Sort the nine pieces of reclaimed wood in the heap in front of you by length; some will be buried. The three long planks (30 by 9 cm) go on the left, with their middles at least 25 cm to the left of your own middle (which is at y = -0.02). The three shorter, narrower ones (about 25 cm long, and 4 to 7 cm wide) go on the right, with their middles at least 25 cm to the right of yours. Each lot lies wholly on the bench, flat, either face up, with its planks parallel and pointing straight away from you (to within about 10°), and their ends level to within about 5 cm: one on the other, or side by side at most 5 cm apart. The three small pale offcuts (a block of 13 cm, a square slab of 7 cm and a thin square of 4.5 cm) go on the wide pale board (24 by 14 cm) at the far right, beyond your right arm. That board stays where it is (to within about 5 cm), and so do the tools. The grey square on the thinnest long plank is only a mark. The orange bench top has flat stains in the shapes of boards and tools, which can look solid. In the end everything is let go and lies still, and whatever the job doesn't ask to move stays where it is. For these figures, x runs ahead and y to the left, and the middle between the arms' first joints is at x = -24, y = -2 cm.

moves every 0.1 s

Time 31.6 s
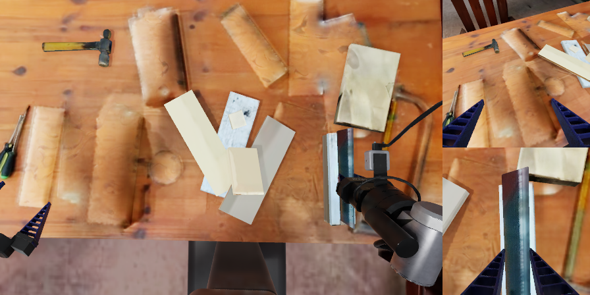C584 R571686248494591542600507499037e619580193 L395636240531558575592500462103e395594127

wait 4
R500508500
R500515500499500501490
R500515498
R502510499
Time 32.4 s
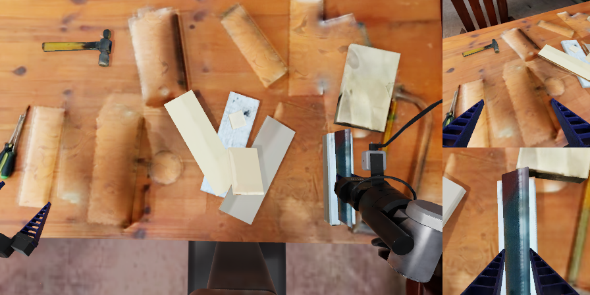C584 R571690248493591541600508499037e619582194 L395636240531558575592500462103e395594127

R500505499500500500516
R500503499500500500516
R500502499500500500514
R499502498
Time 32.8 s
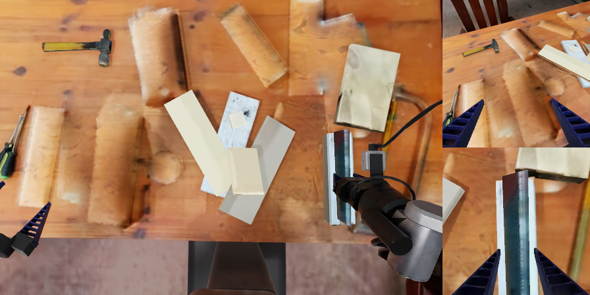C584 R572690248493591542600508499052e619582194 L395636240531558575592500462103e395594127

R499502498
R499502498
R499501498
R499494498
R499487498
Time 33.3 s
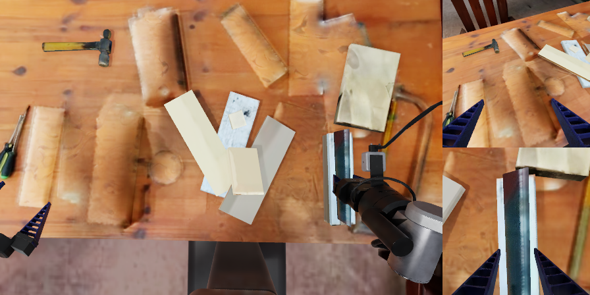C584 R571689247493591541600508499052e619581193 L395636240531558575592500462103e395594127

R500475501
R500467502
R499464503
R499464503
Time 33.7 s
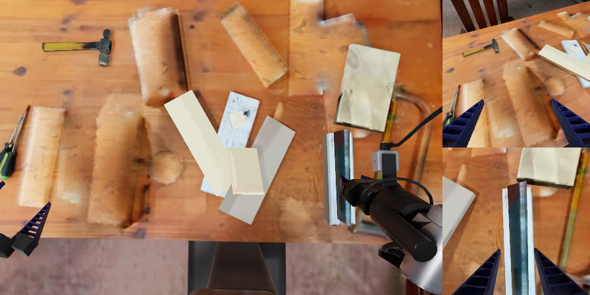C584 R571677247493591541600508499052e618573188 L395636240531558575592500462103e395594127

R499464502500500500540
R500463503501500500540
R500477504502499500537
R500492502501500500518
